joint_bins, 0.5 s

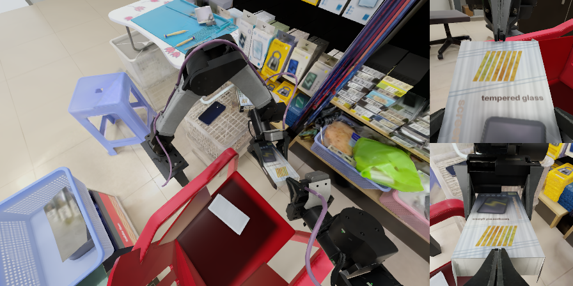R joints 62 96 43 28 1 0, 216 7 598, 43 80 -43, 88 -48 0, 0. L joints -27 127 76 -44 80 93, 255 84 556, -46 -87 -17, -89 46 3, 80. Camera -20 62 1044, 30 36 -88, 76 -65 0

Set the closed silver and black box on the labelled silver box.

128 129 129 128 129 128 0 129 129 130 123 128 132 217
